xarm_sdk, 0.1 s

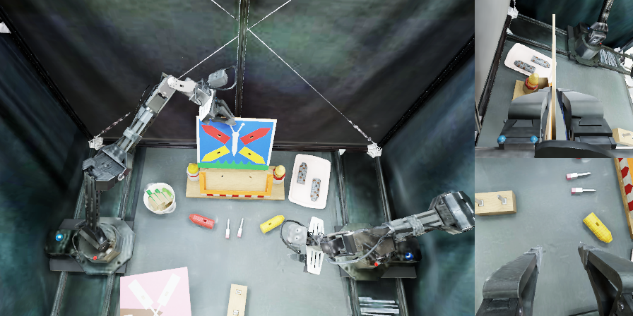R -35 -167 255, 9 55 -83, 99 -17 0, 39. L 327 17 377, -21 -82 -52, -92 -1 39, 4. Camera -217 18 1244, 43 -2 -90, 2 -100 3
right.set_servo_cartesian([-34.6, -166.6, 255.2, -180.0, -34.2, 80.3])
right.set_gripper_position(479)
left.set_servo_cartesian([327.3, 17.2, 376.9, 143.3, -49.1, -59.8])
left.set_gripper_position(46)

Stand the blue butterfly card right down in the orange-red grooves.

right.set_servo_cartesian([-33.8, -163.7, 250.1, -179.8, -33.5, 79.5])
right.set_gripper_position(491)
left.set_servo_cartesian([329.2, 14.6, 380.1, 141.5, -50.2, -58.1])
left.set_gripper_position(0)
